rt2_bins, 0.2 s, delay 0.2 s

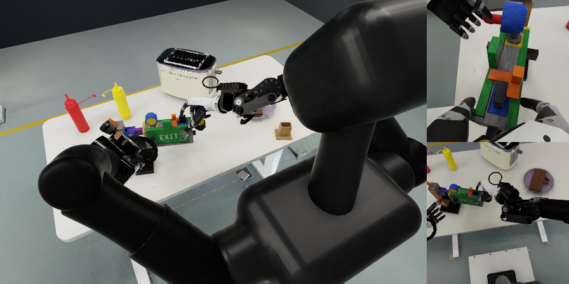R 492 65 186, 8 76 -65, 99 -11 -1, 53, tips -21 107 187, -20 177 202, -34 117 152, -55 123 145, -76 129 139. L 499 248 168, 86 -50 -10, 17 47 -87, 17, tips 21 135 171, 23 190 182, 30 145 130, 52 150 125, 74 154 119. Camera -105 274 811, 58 -31 -75, -47 -88 0

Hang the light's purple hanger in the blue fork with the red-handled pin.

0 128 128 128 128 128 128 240 128 128 128 128 128 128 128 128 128 128 128 128 128 128 128 132 127 128 128 128 128 255 128 128 128 128 128 128 128 128 128 128 128 128 128 128 128
